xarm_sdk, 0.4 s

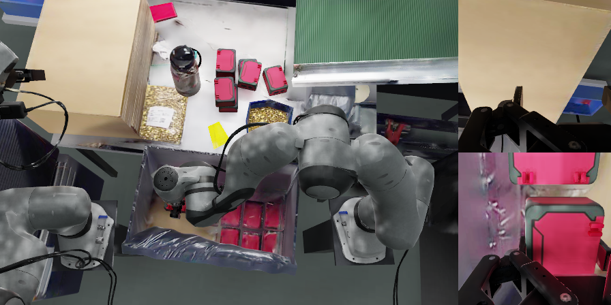R 71 153 -2, -1 0 -100, -99 14 1, 71. L 353 533 401, 48 0 -88, -1 100 -1, 88. Camera -150 1 1292, 30 -2 -96, -2 -100 1
right.set_servo_cartesian([70.7, 153.1, -2.4, 179.3, -0.3, -98.2])
right.set_gripper_position(691)
left.set_servo_cartesian([352.8, 532.7, 400.7, -179.4, 28.9, -178.8])
left.set_gripper_position(850)

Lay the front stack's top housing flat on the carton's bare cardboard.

right.set_servo_cartesian([67.6, 155.2, -45.6, 180.1, -0.1, -98.0])
right.set_gripper_position(301)
